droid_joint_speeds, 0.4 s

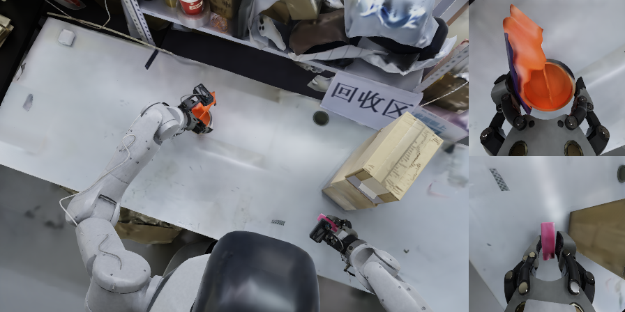R joints -76 3 44 -129 -56 -11 17, 310 -239 68, 42 47 -78, 90 -29 32, 27. L joints 55 -49 -63 -86 41 -16 -63, 522 281 68, 44 -27 -86, -53 -85 0, 102. Camera 183 45 1206, 21 7 -98, 31 -95 0

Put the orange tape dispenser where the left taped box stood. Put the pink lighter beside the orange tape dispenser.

[0.12, -0.54, 0.07, -0.04, -0.11, -0.18, 0.58, 0.94, -0.17, -0.19, 0.16, 0.29, 0.11, -0.29, 0.11, 0.40]
